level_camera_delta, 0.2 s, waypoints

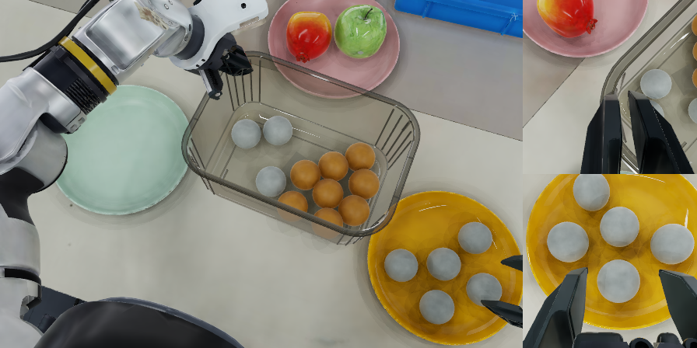R 276 629 111, -57 74 36, 55 2 83, 51. L -17 573 373, 56 80 21, 37 -1 -93, 7. Camera 695, 0 93 37, 100 0 0

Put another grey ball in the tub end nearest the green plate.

R505501496500503501501 L500500500500500500493
